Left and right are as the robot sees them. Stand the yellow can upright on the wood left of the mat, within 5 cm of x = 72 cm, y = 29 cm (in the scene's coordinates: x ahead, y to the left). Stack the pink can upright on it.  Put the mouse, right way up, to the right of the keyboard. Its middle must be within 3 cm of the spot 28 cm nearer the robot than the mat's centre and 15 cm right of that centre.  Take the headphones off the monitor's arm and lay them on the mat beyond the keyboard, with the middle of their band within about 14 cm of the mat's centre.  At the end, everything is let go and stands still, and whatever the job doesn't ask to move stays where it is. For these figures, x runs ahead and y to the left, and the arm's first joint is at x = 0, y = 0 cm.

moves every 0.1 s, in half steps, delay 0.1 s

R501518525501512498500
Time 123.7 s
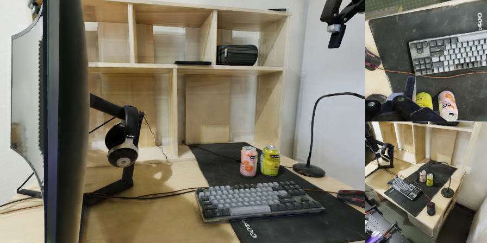C509 R580483340496599515400495505088e601432212

R502534550501524494500
R503562591502540492500
R508582623502552487500
R514596641500558487500
R517602649498560486500
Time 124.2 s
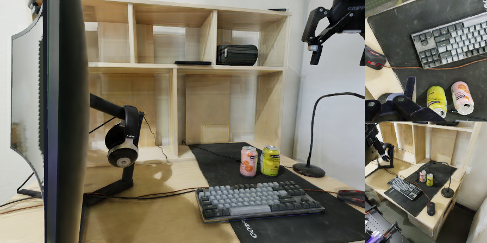C509 R579490351500598518403496524088e596426220

R517602654497558487500
R513596657497556487500
R511592660498554490500
R508592663500554491500
R507594665501552494500
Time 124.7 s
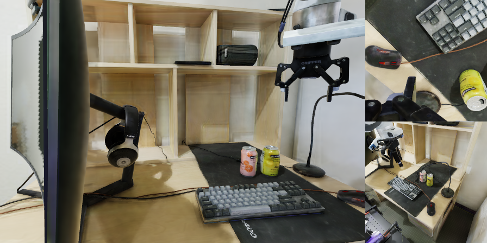C509 R582510375514598516417503556088e587414249

R506596666503552495500
R505596668503552495500
R504598670504552496500
R502600671507552495500
R503602669509552496500
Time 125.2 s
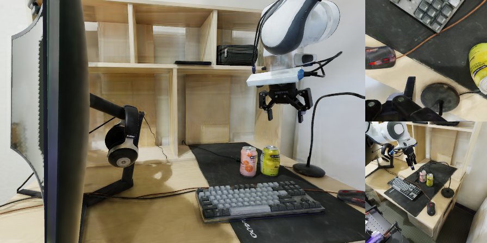C509 R584527401524596512440505580088e590415285

R504596657510548494500
R504588643508546493500
R504568616506538492500
R503550596506530492500
R505526565504520493500
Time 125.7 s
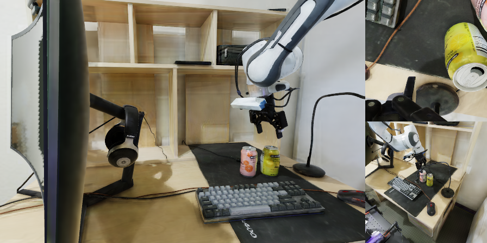C509 R584544423529595510463501593088e594427313

R506508541504512493500
R507494526503506495500
R508490515501504494500
R508490511501502494500
R507492508501502494500
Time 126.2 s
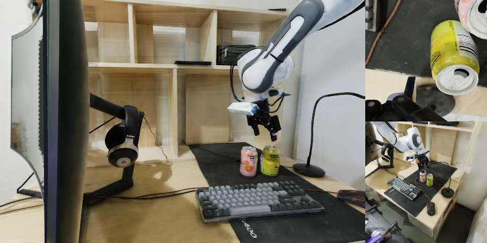C509 R584547429530595510469500595088e593432319

R505494507
R504498506
R503500504
hold
hold
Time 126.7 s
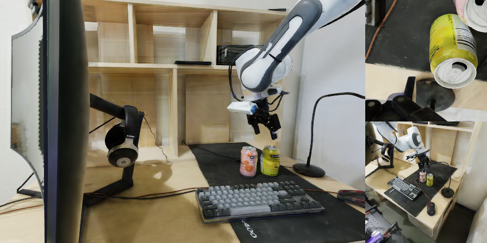C509 R585546430533594510470501595088e593432320

hold
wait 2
R511532505
R521566511
R530594515
R532610521
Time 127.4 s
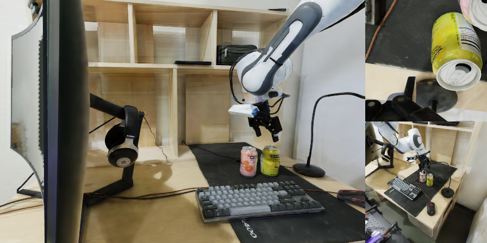C509 R587550430534594509470502595088e593434321

R525598521
R519580521
R507550517
R501528516
R496510513
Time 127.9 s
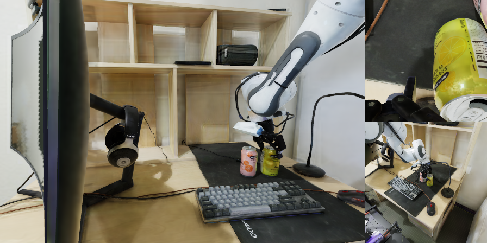C509 R593567432534594508470503595088e595441328

R495502511
R496500509
R496500507
R497502505503500504460
R497502505503500504460
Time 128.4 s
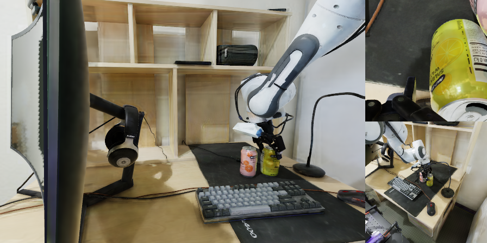C509 R592567432534594508470502595087e595442329

R496502504503500504460
R496502503501500503460
R498502499501500503460
R499504497499500502460
R499504497499500502460
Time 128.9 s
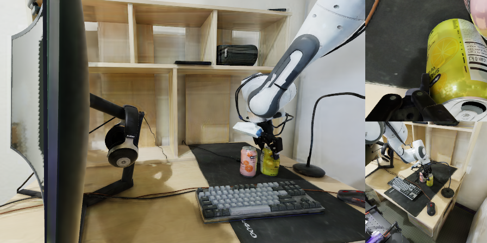C509 R592567434533594510470501595063e595442329

R497504496499500502460
R497504496
R497504496
R497504496
R497504496
R500484496
R502464496
R511442523502490496490
R521420551506478492490
R517422600505458489490
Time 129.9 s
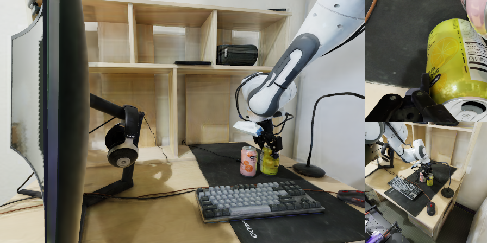C509 R592565435532594511468500595063e595443329

R512436636506444487490
R473456643504434487490
R435476642502428487490
R385488608501430489490
R348488580500432491490
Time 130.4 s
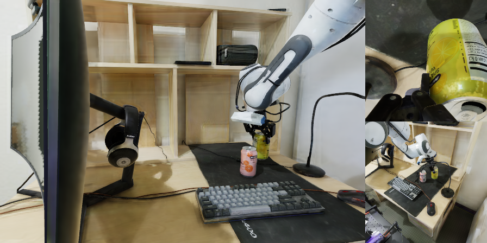C509 R588556455529592525438499578063e594447332

R330484545500438491490
R325480519499444493490
R331478498499450493490
R336478483499454493490
R342482472499458493490
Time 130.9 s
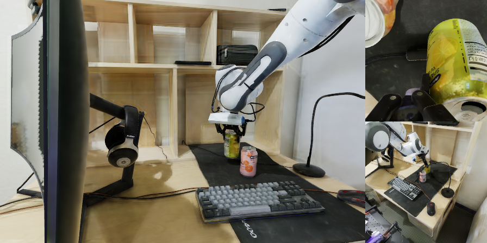C509 R554557458519593533414500551063e585452335

R344488464499460493490
R346494454500462496490
R347498448500464496490
R349502440500464496490
R352506435500464496490
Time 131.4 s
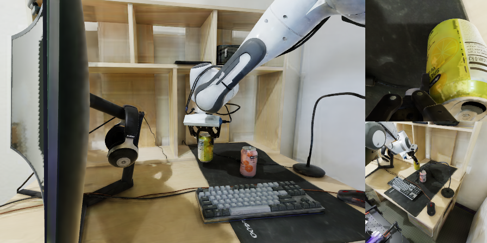C509 R522558449511593534405500530063e576453334

R366512437499466497490
R381516443499466497490
R411516458499470497490
R437514470499474497490
R467502490501482498490
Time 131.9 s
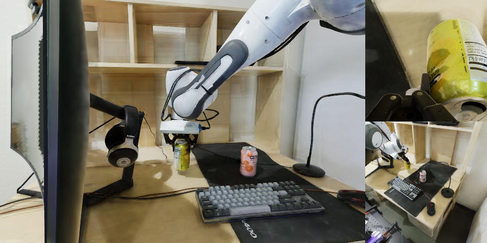C509 R497563436503594533401499512063e568455332

R487492503502488496490
R499486511504492497490
R501482512504494497490
R501482512504496497490
R502484510504496497490
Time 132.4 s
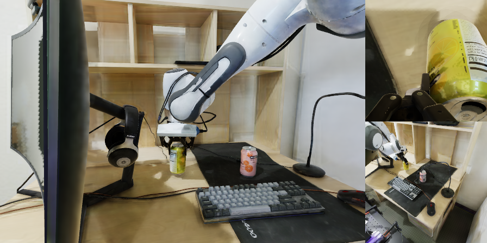C509 R494565434502595533400499508063e567456333

R502484510
R502488505
R504492502
R503496499
R504498497
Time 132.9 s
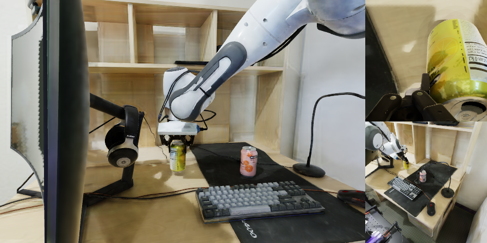C509 R493563436501594534400499506063e567456333

R504498497
R504498497
R504498497
hold
hold
hold
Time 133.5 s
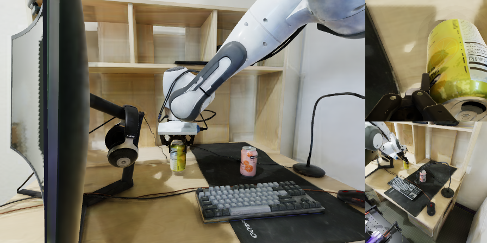C509 R494563435502594534400500506063e567456333

R501512498
R501526498
R501536498
R500544500
R498542499
R496534503
R495524506
R494516508
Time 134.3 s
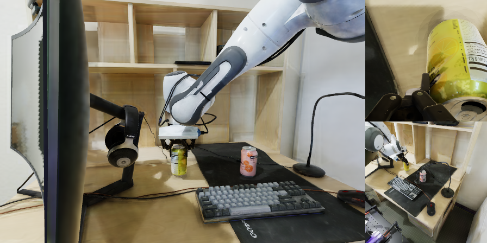C509 R495567434503595533400501505063e567458334

R492514507
R492514507
R492514507504502502525
R493510505502502501525
R495510502500500500525
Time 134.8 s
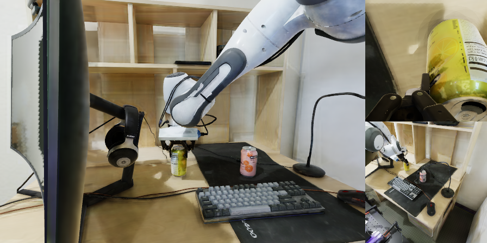C509 R494568435503594534400501505066e567458334

R496508503500500500519
R498502504500500500510
R500496504
R501494503
R500494500
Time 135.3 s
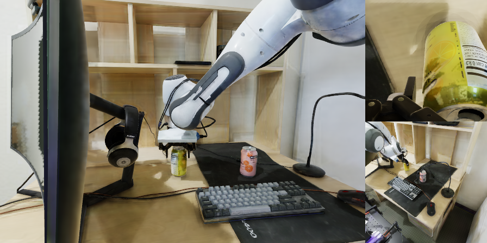C509 R494570435503594534400501506088e566460334

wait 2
R502500496
R502500496
R504500497
R503480490
R502460483
R501430471
R503402459
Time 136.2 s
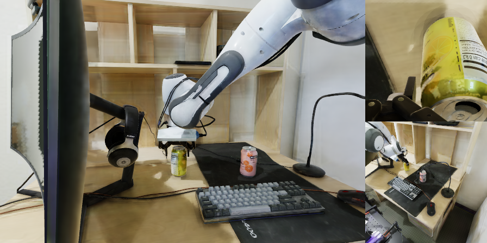C509 R493567436502594535400500506088e566458333

R530394445498502499500
R559394436498502499500
R616424438500504500500
R662454440500504500500
R691478444502504501500
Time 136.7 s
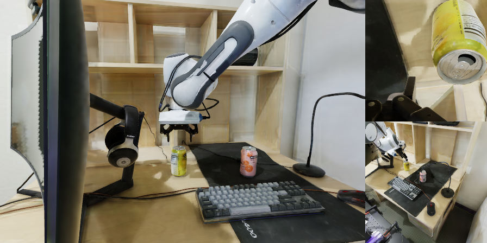C509 R498551433503592538400501506088e570446327

R703492447504502502500
R703494447504500500500
R697490447506498501500
R689484445507498499500
R686480446509498500500
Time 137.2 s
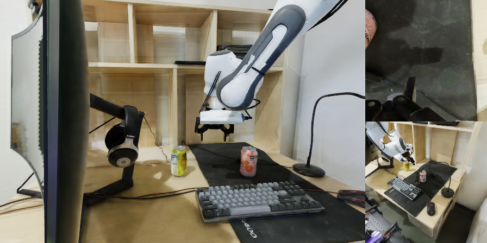C509 R534550431504591541400500509088e584433319

R670482447507498499500
R654486447505498498500
R618490452
R589494457
R551494465
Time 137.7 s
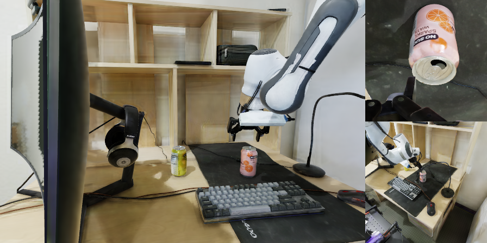C509 R563549427505590544401500511088e592426312

R524492470
R508492475
R504490478
R504490479
R504490479
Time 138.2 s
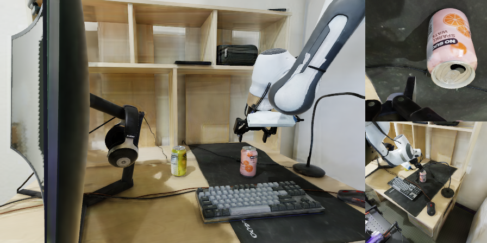C509 R567549425505590544401501510088e594425310

R506492483
R506494487
R504496493
hold
hold
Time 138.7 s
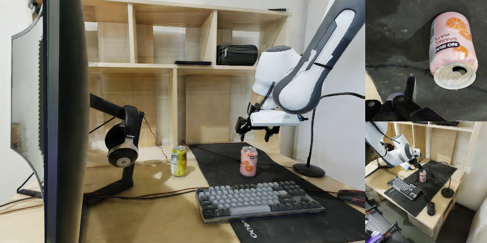C509 R568548422505589544400501509088e594424308

R496502503
R496502503
R498502504
R498504504
R500504504
R500504504
R500504504
R498504504
R500534522
R500564540
